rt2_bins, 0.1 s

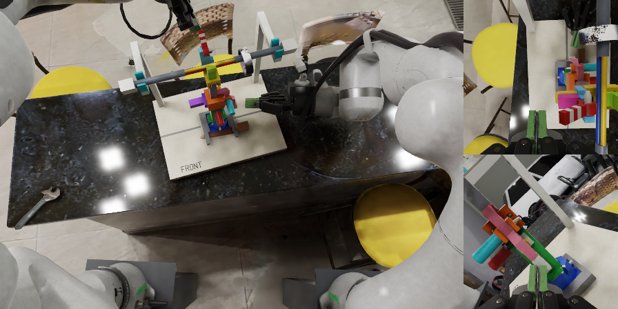R 500 -20 113, -2 100 -3, 73 0 -68, 0. L 553 110 357, 11 -24 -96, -95 -31 -3, 0. Camera 75 5 917, 32 2 -95, 4 -100 -1

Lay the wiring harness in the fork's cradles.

0 129 130 127 129 129 128 255 128 128 127 128 128 128 255
